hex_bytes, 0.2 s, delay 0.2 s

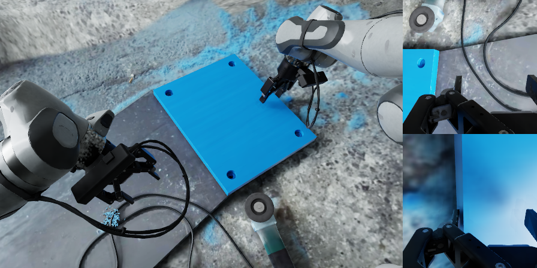R 242 844 626, -35 91 -23, -77 -42 -49, 79. L -133 658 229, 51 84 -17, -74 33 -59, 77. Camera 876, 0 87 50, 100 0 0

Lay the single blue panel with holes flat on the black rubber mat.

7F78478278008008001D48008008008008008001D4
